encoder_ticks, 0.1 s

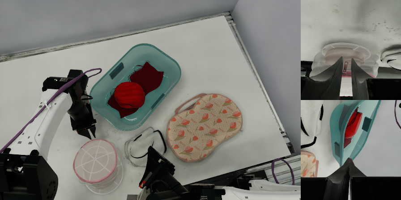R joints 79 76 45 -15 37 -67, 189 -17 164, 71 42 -57, 39 44 81, 0. L joints -19 126 101 -80 5 -23, 307 179 70, -25 1 -97, 11 -99 -4, 16. Camera 141 -3 792, 32 -8 -94, -25 -97 0
2952,2907,2558,1873,2474,1281,0,1833,3479,3202,1138,2104,1781,16

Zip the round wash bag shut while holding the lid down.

2952,2907,2558,1873,2474,1281,0,1827,3449,3182,1133,2105,1793,16
